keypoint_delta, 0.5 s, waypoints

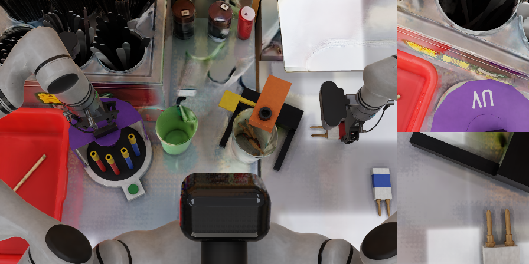R 356 1203 422, 0 100 0, 2 0 100, 38. L -196 993 366, 3 100 9, 94 -6 33, 25. Camera 1220, 0 95 33, 100 0 0

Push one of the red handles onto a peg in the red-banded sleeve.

R504458492489500546488499471 L444514480520477557527489572
